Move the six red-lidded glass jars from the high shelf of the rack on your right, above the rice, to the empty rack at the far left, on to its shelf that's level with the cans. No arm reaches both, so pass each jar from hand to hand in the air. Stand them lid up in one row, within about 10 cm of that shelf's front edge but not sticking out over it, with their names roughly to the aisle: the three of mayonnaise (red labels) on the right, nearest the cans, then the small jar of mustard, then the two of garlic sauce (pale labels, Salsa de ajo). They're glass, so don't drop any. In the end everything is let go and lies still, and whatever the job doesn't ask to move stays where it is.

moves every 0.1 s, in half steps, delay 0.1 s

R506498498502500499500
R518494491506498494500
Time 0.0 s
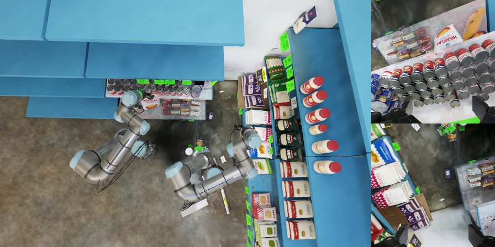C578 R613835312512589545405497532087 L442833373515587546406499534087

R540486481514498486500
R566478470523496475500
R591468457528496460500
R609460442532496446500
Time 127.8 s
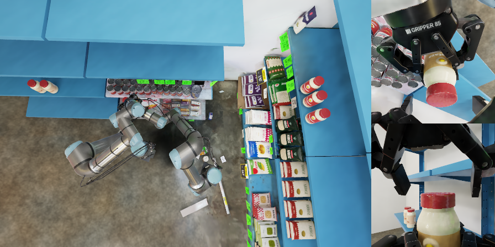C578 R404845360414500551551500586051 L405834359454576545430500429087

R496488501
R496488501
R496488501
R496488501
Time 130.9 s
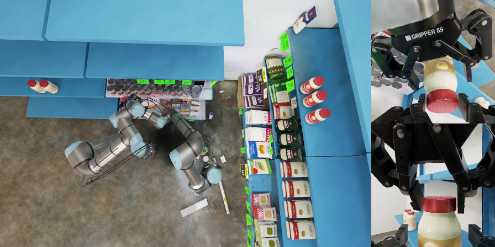C578 R403842360414499551551499586087 L405834359454576545430500429052

R501508502
R501508502
R500504500
hold
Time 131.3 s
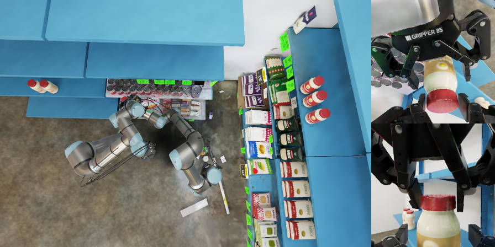C578 R403843360414500552552499586087 L405834359454576545430500429052

hold
hold
R507492495 L493494505
R516486490 L484488510
R522478486 L477482512
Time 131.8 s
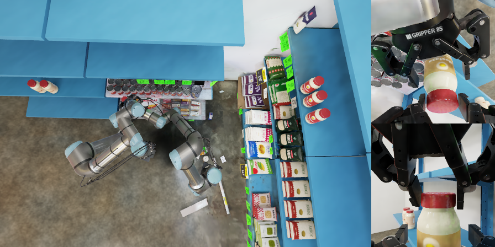C578 R403843360414500552552500586087 L405833359454576545429499429052

R528470484 L474476516
R530468483 L470474517
R532466482 L471472519
R524472485 L478478514
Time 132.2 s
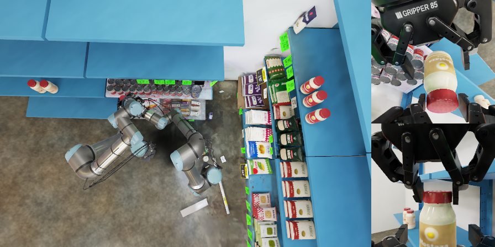C578 R406841358414500552552500586087 L402831361454576545429499429052

R518480490 L484484510
R511486494 L491490505
R507490495 L494494502
R504490499 L498496501
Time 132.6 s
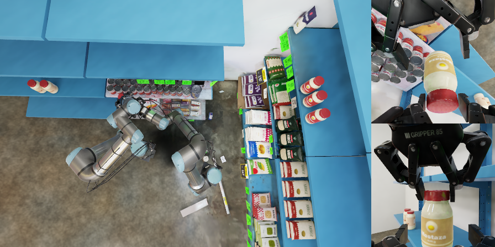C578 R408839357414500552552500586087 L400829362454576545429499429052

R502492499
R502492499
R502494499
hold
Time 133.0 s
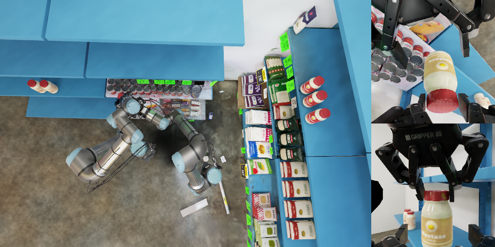C578 R408838357414500552552499586087 L400829362454576545429499429052

hold
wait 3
L498502501
L494506502497498499490
L489514504494496496490
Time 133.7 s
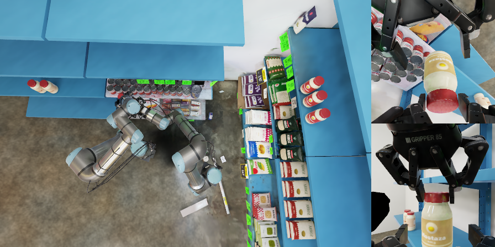C578 R409838357414500552552499586087 L400829362454576545430500429052

L480522509490496495490
L471532514485494493490
L459540521484494491490
L446546528481494490490
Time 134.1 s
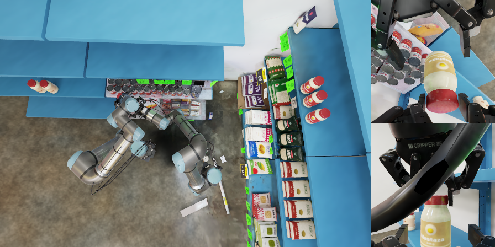C578 R409838357414500552552499586087 L397832363455579541431498428052

L432552535483496487490
L414554539485496486490
L394556542488498485490
L375556542493500486490
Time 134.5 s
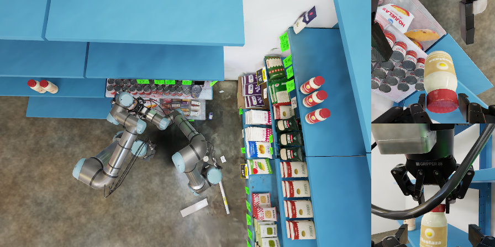C578 R409838357414500552552499586087 L389838367459585534432496426052

L355554539498502488490
L337552530501504491490
L325548520504506494490
L316544508508506499490
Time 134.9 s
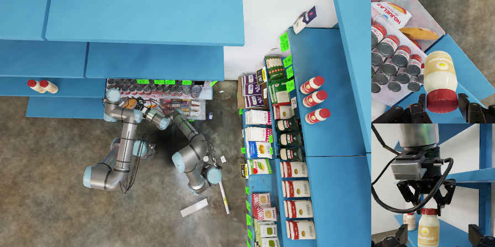C578 R409838357414500552552499586087 L372844372463587533432499427052

L313540494510506503490
L319534481511506507490
L333528472510506509490
L352522466508506510490
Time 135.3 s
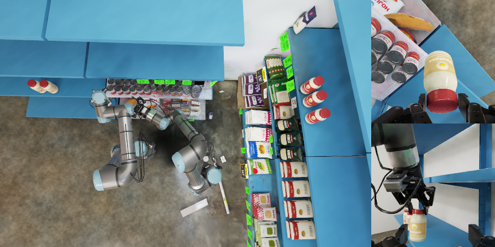C578 R409838357414500552552499586087 L353848372464586537430501429052

L378518467507506508490
L410512473505504507490
L442508480504502505490
L466506489
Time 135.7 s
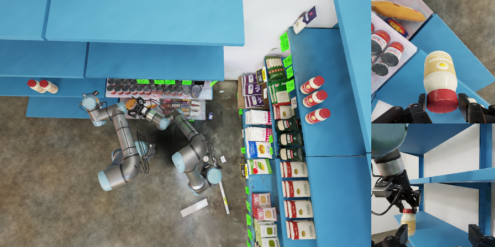C578 R409838357414500552552499586087 L336850368461583540428500430052

L483504493
L492502496
L496502499
hold
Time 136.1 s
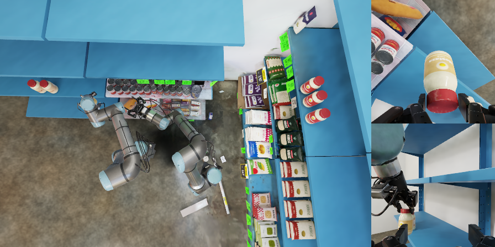C578 R409838357414500552552499586087 L334851367461582541428500430052

hold
hold
hold
L497500503500502500490
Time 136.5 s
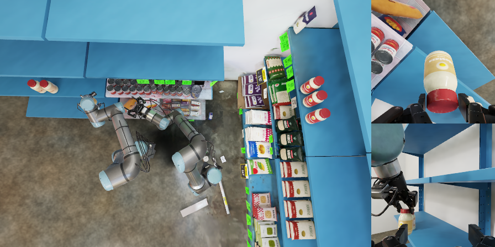C578 R409838357414500552552499586087 L334851367461582541428500430052

L485502516497508499490
L464506536495514498490
L436510559494524496490
L405520580494532494490
L370532595495542493490
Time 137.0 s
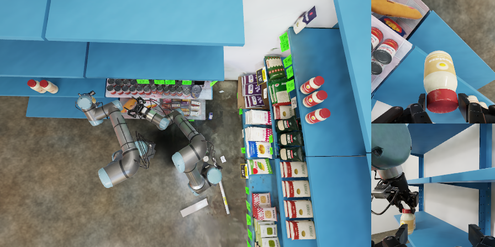C578 R409838357414500552552499586087 L329852372465584541424500436052

L336550601497548492490
L303568598502554495490
L273588585508556497490
L318572561508544499490
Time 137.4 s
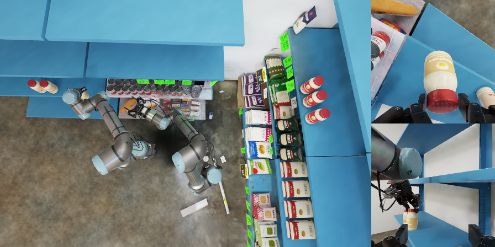C578 R409838357414500552552499586087 L309859384476585546412502453052

L305586542511544502490
L298598523515544505490
L283612505518544508490
L282622489520542510490
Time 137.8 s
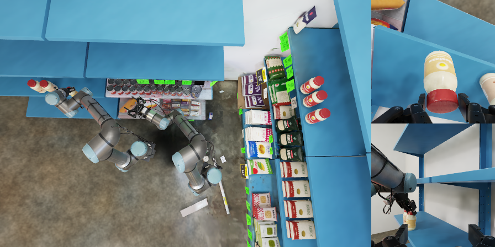C578 R409838357414500552552499586087 L289868389484583553405503468052

L297618472521538512490
L329606465521532512490
L374580468516524509490
L417552476511516507490
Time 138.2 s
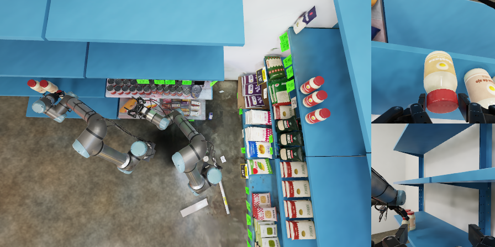C578 R409838357414500552552499586087 L262884386491577563401500485052

L452530485506508504490
L476514494503504503490
L489504498
L496500499
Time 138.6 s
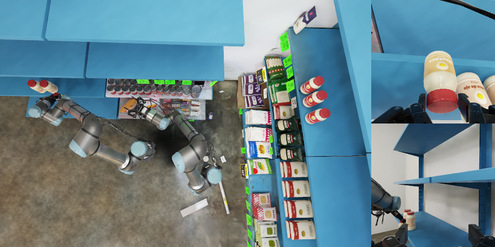C578 R409838357414500552552499586087 L257888384492576565401499489052

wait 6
R513492508
R556472525500510500500
R619440547500520500500
R696406566500534500500
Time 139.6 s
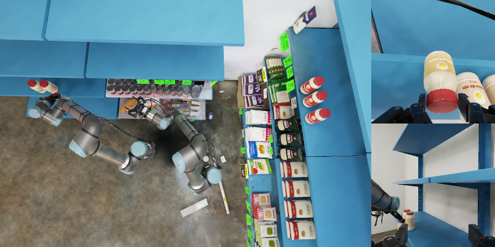C578 R411837358415500553553499585087 L256888384492575565401499489052

R773380575500548500500
R731400558500542500500
R777392546500550500500
R707424526500538500500
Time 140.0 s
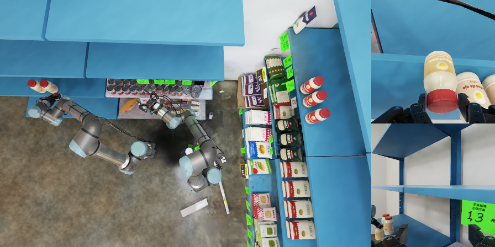C578 R437825366424500565565499576087 L256888385492575565401499489052

R759416512500546500500
R698440502500536500500
R753434482500548500500
R791438458500556500500
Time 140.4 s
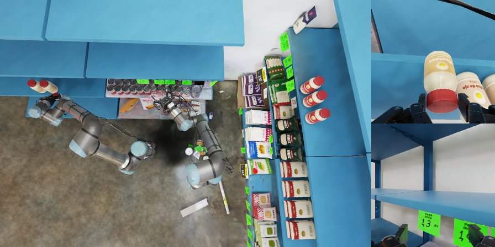C578 R468814368439500579579499561087 L256888385492575565401499489052

R740452459500548500500
R759462435500554500500
R756478415500558500500
R701488426500546500500
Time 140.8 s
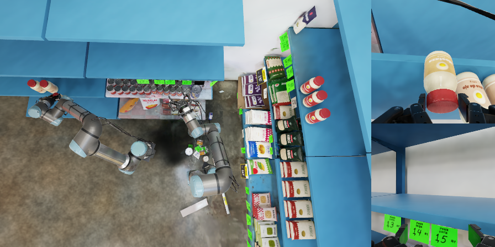C578 R496808364455500589589499545087 L256888384492575565401499489052

R697500415500548500500
R677510412500544500500
R658516414500542500500
R625518428500534500500
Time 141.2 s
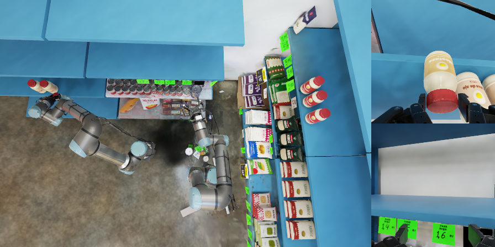C578 R521807354474500597597499526087 L256888384492575565401499489052

R582514450498524501500
R549510470498514501500
R524506485498508501500
R513504493
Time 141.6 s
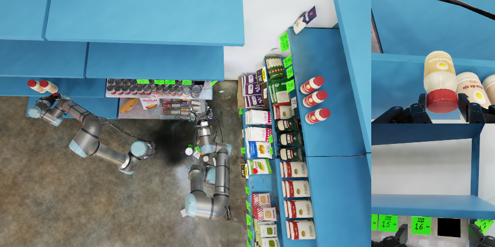C578 R533809347485500599599499515087 L256888384492575565401499489052

R506502498
R504502499
hold
hold
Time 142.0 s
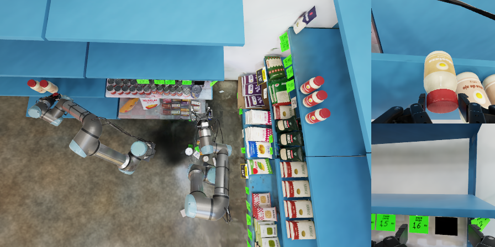C578 R534809346487501599599500513087 L256888384492575565401499489052

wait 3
R510498505502502499500
R541494519502508499500
R589488541502520499500
R650482563500532500500
R717472578500546500500
R784468582500558500500
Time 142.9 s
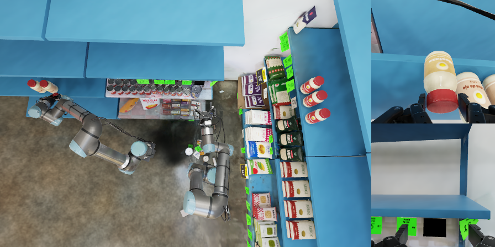C578 R543808350494500600600500506087 L256888384492575565401499489052

R739474564500548500500
R785472549500556500500
R713480531500540500500
R771476516500552500500
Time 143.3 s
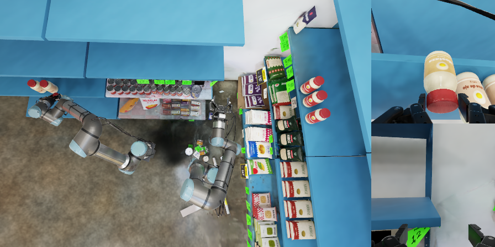C578 R574805359516500599599500484087 L256888384492575565401499489052

R708480507500538500500
R776476487500552500500
R715482483500540500500
R781478455500552500500
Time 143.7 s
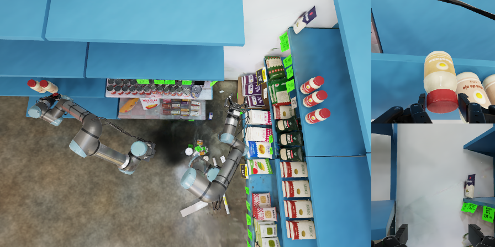C578 R607803360537500593593500463087 L256888384492575565401499489052

R719484458500540500500
R779480424500552500500
R713484437500540500500
R766482399500550500500
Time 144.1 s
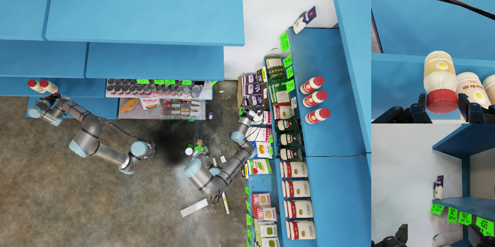C578 R637801354554501584584500446087 L256888384492575565401499489052

R702486418500538500500
R744486379500548500500
R684488403499536498500
R714488367499544498500
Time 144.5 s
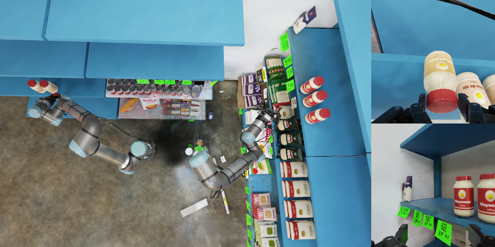C578 R661799344567501575575500433087 L256888384492575565401499489052

R724488342499546498500
R679490366499538498500
R676490357500538500500
R650490366502534499500
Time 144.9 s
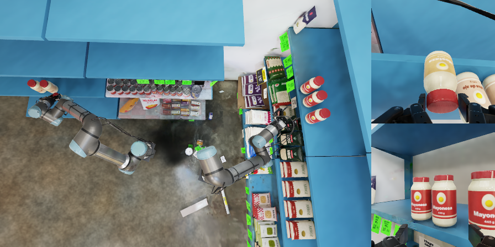C578 R688798326580501560560500420087 L256888384492575565401499489052

R619492388500528500500
R582494420500518500500
R550496450500512500500
R527496474
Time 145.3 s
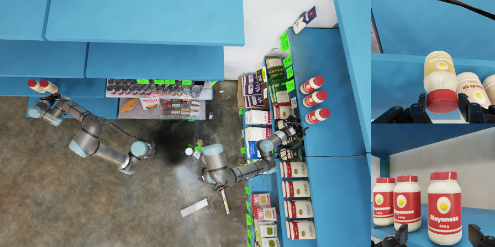C578 R701797314586501552552500414087 L256888384492575565401499489052

R513498489
R507498495
R504498499
hold
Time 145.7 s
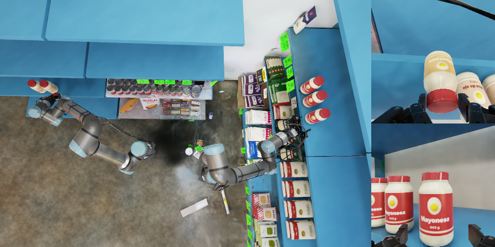C578 R703797312587501550550500413087 L256888384492575565401499489052

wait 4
R506500506 L500502513
R517500511 L500504523
R525500517 L499504534
R533500520 L498506543
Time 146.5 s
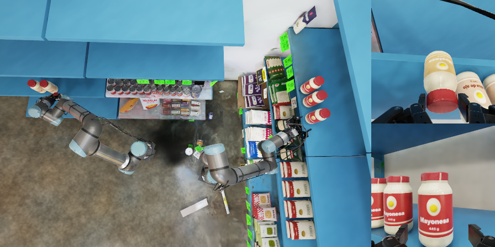C578 R704797312587501550550500413087 L256888385492575565401499489052

R535500521 L500506547
R538500523 L500506549
R538500523 L500506549
R538498523 L500506549
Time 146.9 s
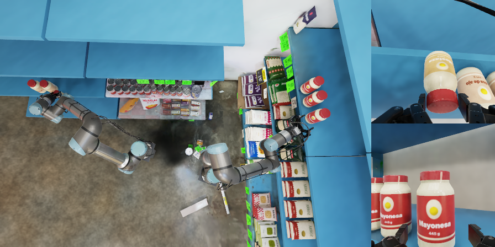C578 R709797315587501550550500413087 L256888391492575565401499489052

R538498523 L500506549
R538498523 L498506549
R538500523 L498506549
R538500523 L498506549
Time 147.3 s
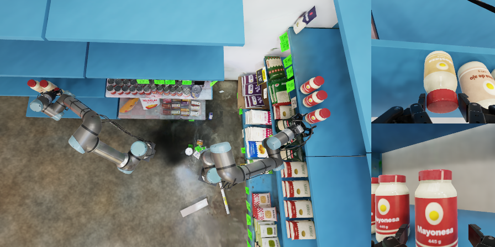C578 R713797317587500550550500413087 L257889396492575565401499489052

R538502523 L501506551
R538502523 L501508551
R538502523 L500508549
R535500521 L500510547
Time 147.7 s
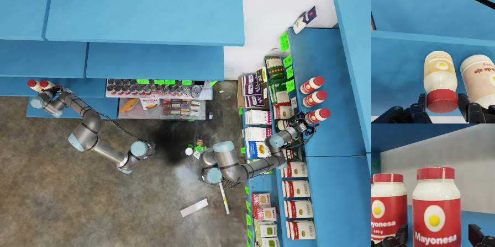C578 R718797320587500550550500413087 L257890403492575565401499489052

R532500518 L499514539
R529500517 L500518530
R522500513500500500460 L500518519
R513500508500500500460 L500520513
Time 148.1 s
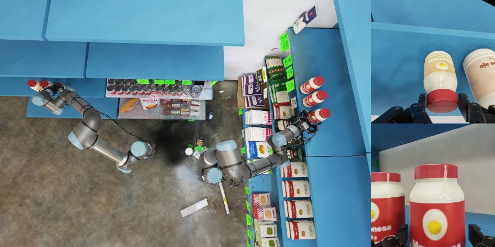C578 R722797323587500550550500413087 L257892407492575565401499489052

R508500506500500500460 L500514506
R503500503 L499510504
R501502502500500500460 L501508502502500499514
R500502500500500500460 L501506502500500500511
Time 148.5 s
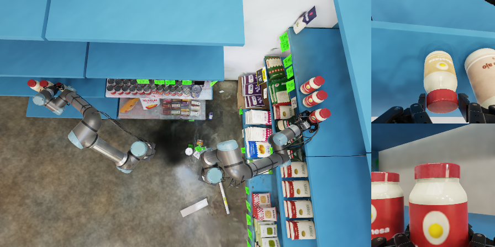C578 R723797323587500550550500413070 L256893408492575565401499489052

R500502500500500500460 L501504502499500498511
R500502500500500500460 L500504500499500498511
L500504500499500498510
hold
